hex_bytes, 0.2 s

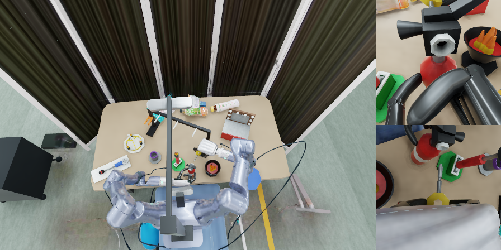R 52 1187 461, -48 87 -7, -83 -43 36, 32, tips -11 91 131, -25 113 151, -27 73 96, -43 81 86, -57 79 69. L 1 1250 363, 47 50 73, 84 0 -54, 44, tips 22 82 129, 44 117 146, 37 72 85, 53 78 76, 67 77 62. Camera 1331, -1 88 48, 100 1 0

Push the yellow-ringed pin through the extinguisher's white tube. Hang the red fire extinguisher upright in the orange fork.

82980280680A8277D6FFF8008008008008008008008008008008008008008008007EC7FE80F800800800FFF800800800800800800800800800800800800800800800
